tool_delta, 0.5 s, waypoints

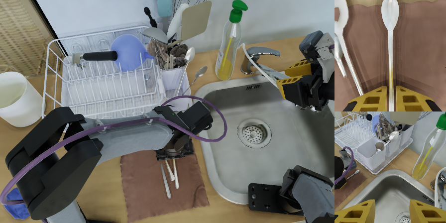R 228 451 319, -65 51 56, 65 -1 76, 30. L -20 712 259, -4 98 20, 99 1 11, 5. Camera 882, -4 88 48, 100 5 0

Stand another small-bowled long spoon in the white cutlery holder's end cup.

R500500500500500500499 L502502464483514512495
